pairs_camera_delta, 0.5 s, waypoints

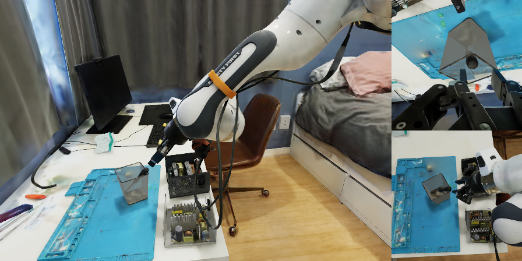R -132 95 712, -59 67 45, -22 40 -89, 32. Camera 535, -2 -92 -40

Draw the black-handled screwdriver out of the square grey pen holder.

position x=-28 y=+22 z=+18 rotation rx=-0.5 ry=+0.3 rz=+0.9 grip=-1
